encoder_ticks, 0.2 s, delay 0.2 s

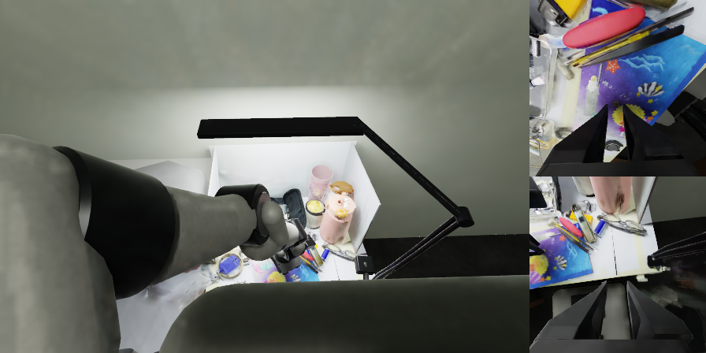R joints 56 13 3 -133 0 43 2, 285 -200 100, 54 -6 -84, -11 -99 0, 30. L joints -21 -28 -1 -4 -60 34 -18, 391 -10 32, 0 0 -100, -89 -46 0, 23. Torso joints 563. Base. Camera 64 58 817, 69 -2 -73, -3 -100 0
2691,2193,2080,530,2053,2536,2070,30,1811,1731,2042,1999,1361,2430,1845,23,563,0,0,2048

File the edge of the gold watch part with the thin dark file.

2691,2193,2080,530,2053,2537,2070,32,1834,1731,2037,1974,1355,2431,1842,24,563,0,0,2048
